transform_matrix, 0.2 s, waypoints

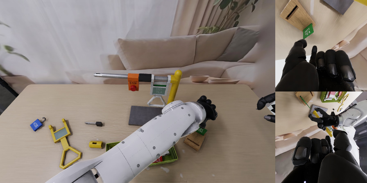R 381 -381 307, -1 96 -26, -100 -1 -1, 20, tips -8 -136 199, 10 -161 200, -4 -123 119, -5 -129 104, 21 -117 96. L 456 -298 128, -18 -34 -92, 78 -62 8, 28, tips -17 138 204, 4 169 193, -4 127 108, 4 136 94, 15 128 80. Camera 162 -9 622, 70 1 -72, 0 -100 -1
right matrix: 0.012 -1.000 -0.012 0.381 -0.264 -0.014 0.964 -0.381 -0.965 -0.008 -0.264 0.307; gripper: 0.020; thumb: -0.008 -0.136 0.199; index: 0.010 -0.161 0.200; middle: -0.004 -0.123 0.119; ring: -0.005 -0.129 0.104; little: 0.021 -0.117 0.096
left matrix: 0.598 0.782 -0.176 0.456 0.707 -0.618 -0.344 -0.298 -0.378 0.081 -0.922 0.128; gripper: 0.028; thumb: -0.017 0.138 0.204; index: 0.004 0.169 0.193; middle: -0.004 0.127 0.108; ring: 0.004 0.136 0.094; little: 0.015 0.128 0.080

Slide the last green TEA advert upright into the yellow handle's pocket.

right matrix: 0.013 -1.000 -0.009 0.381 -0.263 -0.012 0.965 -0.382 -0.965 -0.010 -0.263 0.307; gripper: 0.022; thumb: -0.006 -0.137 0.198; index: 0.011 -0.160 0.199
left matrix: 0.595 0.785 -0.172 0.456 0.713 -0.614 -0.339 -0.302 -0.372 0.079 -0.925 0.126; gripper: 0.026
